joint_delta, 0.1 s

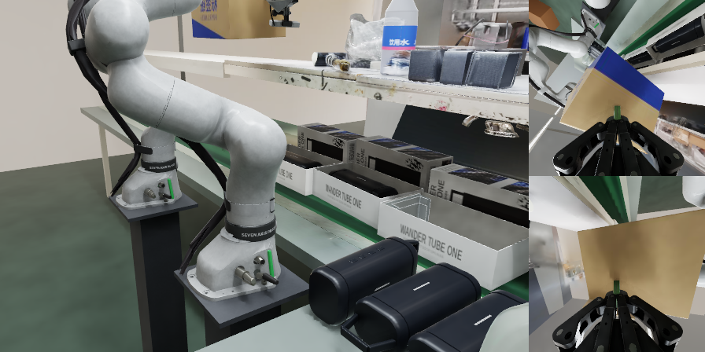R joints -15 -65 20 -145 99 98 102, 270 35 657, 22 97 -13, -98 22 0, 0. L joints 28 -38 20 -111 -48 55 -115, 235 346 663, 22 -81 -54, 75 49 -44, 0. Camera -471 -1091 542, 52 80 -31, 84 -55 0

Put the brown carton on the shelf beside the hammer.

R483556585589554556522501 L491551510552458487459500
